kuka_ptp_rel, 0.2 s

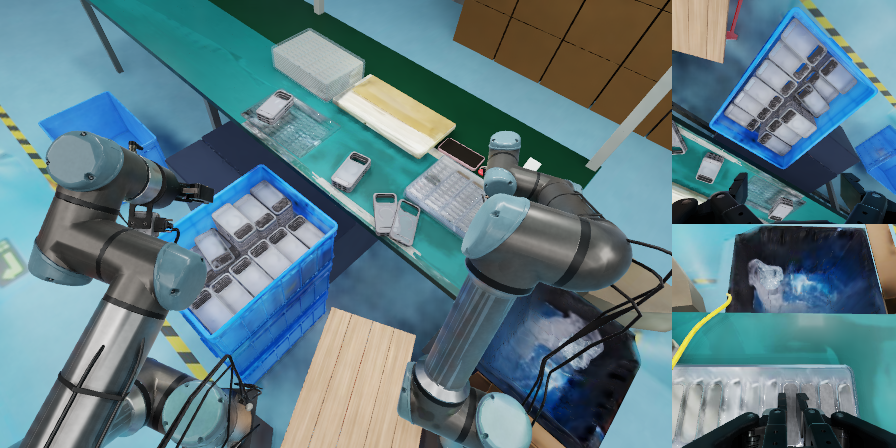R joints 70 -62 94 -114 -108 -66, 577 -468 65, -24 -24 -94, -73 68 1, 13. L joints 71 -127 112 -103 -82 -16, 373 356 420, 48 -2 -88, 2 100 -1, 88. Camera -82 48 1039, 55 0 -84, 3 -100 3

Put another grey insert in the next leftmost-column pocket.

R: PTP_REL {A1 -0.06, A2 -0.04, A3 0.08, A4 -0.05, A5 -0.01, A6 -0.07}
R: GRIP(12.1)
L: GRIP(87.6)
